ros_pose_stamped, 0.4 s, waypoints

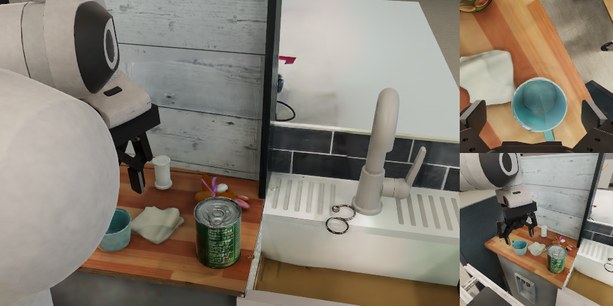R 315 46 210, 0 -6 -100, -87 49 -3, 85. Camera -181 -221 639, 83 16 -54, 20 -98 0
pose: {position: {x: 0.3151, y: 0.0459, z: 0.2102}, orientation: {x: 0.505, y: -0.862, z: 0.027, w: 0.018}}
gripper: {position: 0.0850}

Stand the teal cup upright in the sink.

pose: {position: {x: 0.3159, y: 0.0511, z: 0.1792}, orientation: {x: 0.500, y: -0.866, z: 0.019, w: 0.011}}
